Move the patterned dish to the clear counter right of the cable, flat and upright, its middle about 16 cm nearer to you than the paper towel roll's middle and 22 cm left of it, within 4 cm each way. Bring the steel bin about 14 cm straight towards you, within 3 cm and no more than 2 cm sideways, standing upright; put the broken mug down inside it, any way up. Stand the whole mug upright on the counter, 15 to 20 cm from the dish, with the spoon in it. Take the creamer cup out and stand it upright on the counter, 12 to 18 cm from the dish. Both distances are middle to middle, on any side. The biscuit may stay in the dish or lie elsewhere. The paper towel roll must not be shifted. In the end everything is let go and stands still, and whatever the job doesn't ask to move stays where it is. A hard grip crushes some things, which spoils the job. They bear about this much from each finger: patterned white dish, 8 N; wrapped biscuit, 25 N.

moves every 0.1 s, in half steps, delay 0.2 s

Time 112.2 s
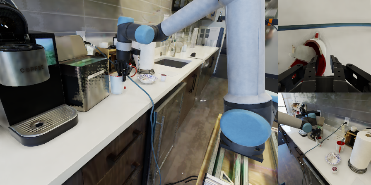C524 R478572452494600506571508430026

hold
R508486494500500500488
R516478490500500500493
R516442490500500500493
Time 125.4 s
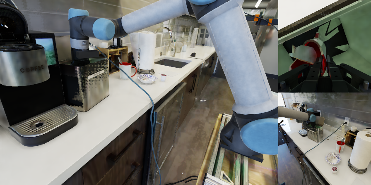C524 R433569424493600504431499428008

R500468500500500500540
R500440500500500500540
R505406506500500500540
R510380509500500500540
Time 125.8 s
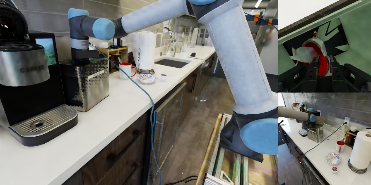C524 R433568424494600504431499428034

R515360513500500500538
R520350517502500501538
R524346510501500503527
R529346503501500503513
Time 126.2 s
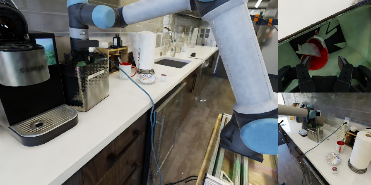C524 R434554424494600504431499428072

R539364489
R550382480
R543416482
R531444487
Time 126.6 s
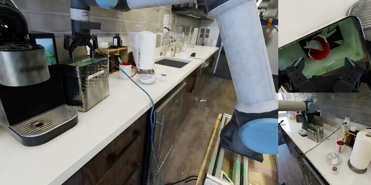C524 R437538424494600505431499428085

R521466492
R513482498
R508488500
R506492500
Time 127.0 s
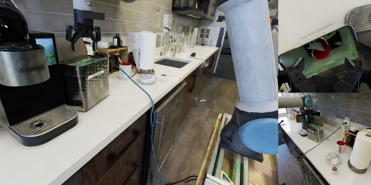C524 R440532422493600505431499428085

R504494501
R504496501
hold
hold
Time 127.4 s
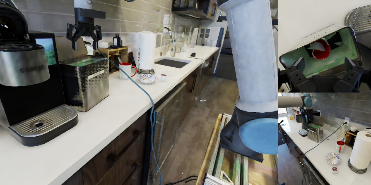C524 R441531422493600505431499428085

hold
hold
hold
hold
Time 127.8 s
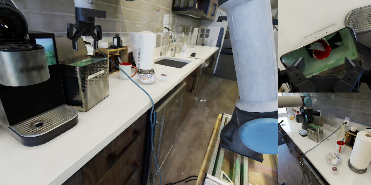C524 R441531422493600505431498428085

hold
hold
hold
hold
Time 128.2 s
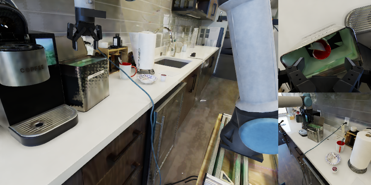C524 R441531422493600505431498428085

hold
hold
hold
hold
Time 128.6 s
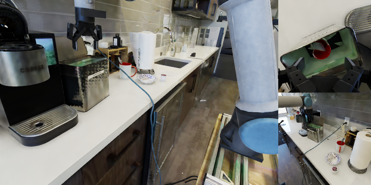C524 R441531422493600505431498428085

done
